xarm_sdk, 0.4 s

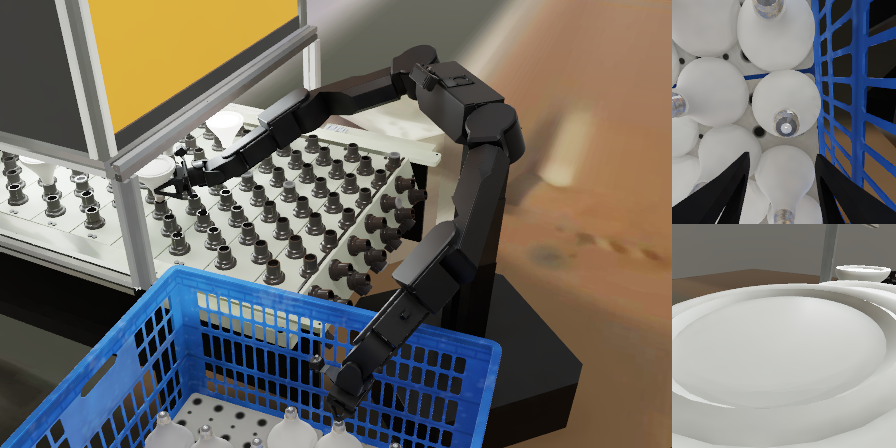R 751 -330 102, 99 -10 -12, -11 -99 0, 67. L 490 476 -82, 16 -15 -98, -76 -65 -3, 49. Camera 880 1477 1156, -29 -77 -56, -94 35 0
right.set_servo_cartesian([750.6, -329.9, 102.4, -179.1, -83.2, -7.0])
right.set_gripper_position(571)
left.set_servo_cartesian([489.6, 475.7, -81.6, -178.2, -12.6, -50.0])
left.set_gripper_position(415)

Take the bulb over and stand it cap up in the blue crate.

right.set_servo_cartesian([741.1, -331.7, 122.4, -178.8, -83.7, -7.3])
right.set_gripper_position(540)
left.set_servo_cartesian([503.1, 479.9, -30.1, -178.5, -15.4, -39.0])
left.set_gripper_position(429)
